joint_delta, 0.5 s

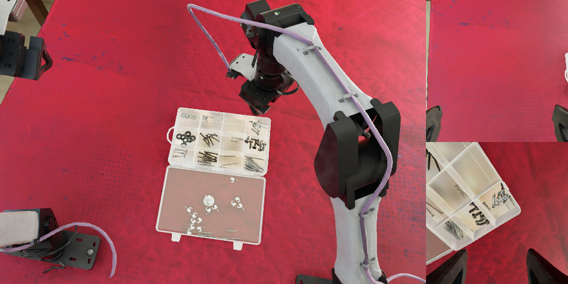R joints 31 128 120 -82 0 -27, 369 -88 138, -1 -1 -100, 85 -53 0, 49. L joints 13 74 91 -79 7 12, 276 354 317, 48 -1 -88, -2 -100 0, 90. Camera -60 -51 840, 41 7 -91, 18 -98 0

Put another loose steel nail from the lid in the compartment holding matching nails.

done
